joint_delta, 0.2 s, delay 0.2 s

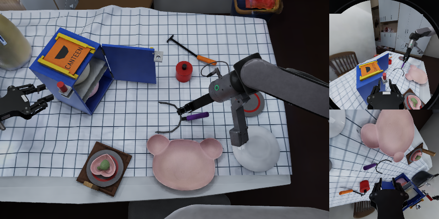R joints 69 37 -86 -94 -55 -51 30, 408 4 128, 7 49 -87, -50 77 40, 38. L joints 60 77 -41 -91 -64 -8 -56, 404 368 252, 57 -73 -37, -78 -62 0, 32. Camera 116 73 856, 37 -1 -93, -1 -100 0

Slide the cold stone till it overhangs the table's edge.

R564486417628021409084506 L500500500500500500500502
